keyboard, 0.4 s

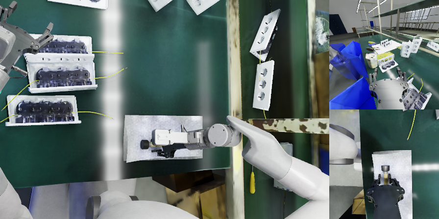R 341 823 -81, -41 90 -16, 0 18 98, 29. L -27 628 215, 43 23 87, 90 0 -44, 70. Camera 851, 41 91 4, 91 -41 0

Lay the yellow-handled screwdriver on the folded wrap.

R> d7 r41 w3 z18
